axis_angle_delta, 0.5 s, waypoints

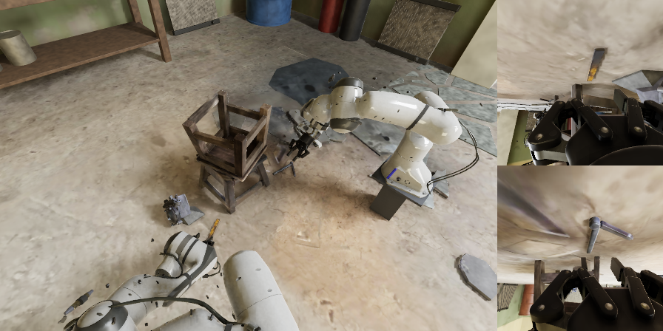R 517 -350 78, 13 74 -66, -99 16 -1, 48. L 457 350 89, 36 -69 -62, 88 48 -2, 62. Camera -89 596 1214, 48 -47 -74, -69 -72 0

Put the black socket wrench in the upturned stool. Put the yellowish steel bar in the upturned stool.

right position: 0.3 -0.2 -0.2; rotation: -0.57 0.81 0.14 0.8; gripper: 4.8
left position: 1.0 -0.5 -1.8; rotation: -0.25 -0.96 0.13 1.4; gripper: 6.2
